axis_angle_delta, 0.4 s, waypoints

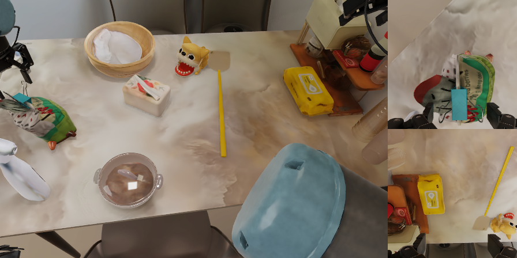R 366 -485 414, 45 0 -89, 3 100 1, 88. L 454 348 181, -20 -6 -98, 75 -66 -11, 76. Camera -120 -1 748, 56 -15 -81, -16 -98 8

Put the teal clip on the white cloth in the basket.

left position: 0.0 0.0 -0.3; gripper: 6.2
